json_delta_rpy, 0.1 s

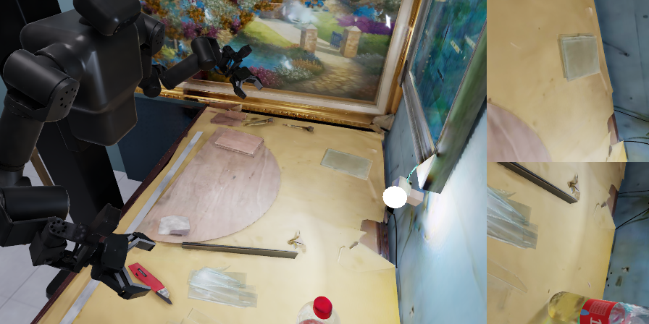R 350 -429 212, 74 32 -59, 38 -92 -2, 100. L 354 430 208, 75 -32 -59, -39 -92 0, 101. Camera 638 -755 834, -21 75 -63, 96 28 1

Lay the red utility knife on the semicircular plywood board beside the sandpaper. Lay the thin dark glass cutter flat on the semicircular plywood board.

{"right": {"position": {"x": -5.2, "y": 2.4, "z": -2.4}, "rotation": {"roll": 0.0, "pitch": 0.3, "yaw": -0.6}, "grip": 0.55}, "left": {"position": {"x": 2.7, "y": 3.4, "z": -1.6}, "rotation": {"roll": 0.1, "pitch": 0.2, "yaw": 0.3}, "grip": 0.54}}
